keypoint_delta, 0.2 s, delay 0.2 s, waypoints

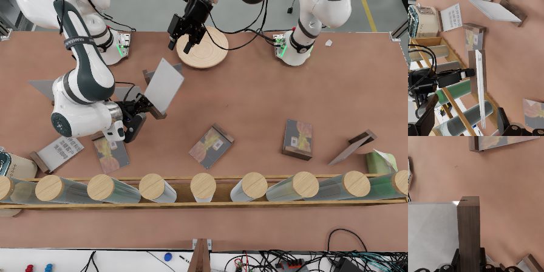R -221 781 417, 43 73 53, -53 68 -51, 24. L -88 608 544, -49 70 -51, 59 70 40, 76. Camera 1046, 0 94 35, 100 0 0

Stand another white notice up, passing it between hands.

R502478512504509483530479507 L501500500497497499502504502
